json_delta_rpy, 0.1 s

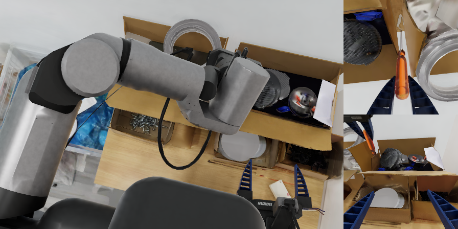R 243 -217 145, 96 13 -26, 12 -99 -5, 102. L 460 -71 217, 55 0 -84, 8 100 6, 23. Camera 120 -5 1146, 19 4 -98, 23 -97 0

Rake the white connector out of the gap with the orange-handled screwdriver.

{"left": {"position": {"x": 0.2, "y": -0.5, "z": -1.7}, "grip": 0.00}}
